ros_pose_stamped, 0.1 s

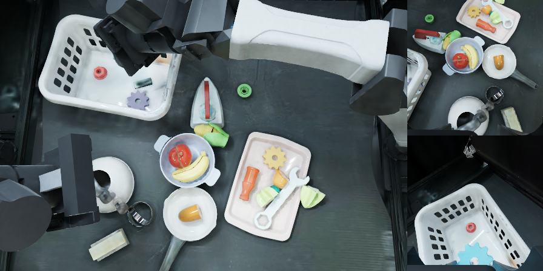R 168 133 163, 37 68 -64, 78 -60 -19, 49. L -89 186 198, 10 -54 -84, -99 -16 -1, 67. Camera -118 -10 718, 21 0 -98, -2 -100 -1
right_pose: {position: {x: 0.1679, y: 0.1334, z: 0.1629}, orientation: {x: -0.829, y: -0.361, z: -0.337, w: 0.263}}
right_gripper: {position: 0.0493}
left_pose: {position: {x: -0.0885, y: 0.1863, z: 0.1982}, orientation: {x: 0.730, y: -0.621, z: 0.221, w: 0.180}}
left_gripper: {position: 0.0667}

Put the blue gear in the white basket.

right_pose: {position: {x: 0.1922, y: 0.1778, z: 0.1078}, orientation: {x: -0.835, y: -0.311, z: -0.393, w: 0.226}}
right_gripper: {position: 0.0220}
left_pose: {position: {x: -0.0843, y: 0.1827, z: 0.2011}, orientation: {x: 0.746, y: -0.593, z: 0.240, w: 0.185}}
left_gripper: {position: 0.0666}
